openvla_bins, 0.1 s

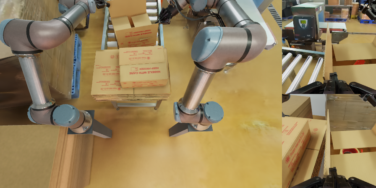R 109 -471 948, -69 37 62, -18 -92 34, 1. L -238 -639 1021, 81 5 58, 19 92 -34, 0. Camera 1822, 0 -36 -93

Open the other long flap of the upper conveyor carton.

128 129 128 128 128 128 0 128 128 128 128 128 128 0
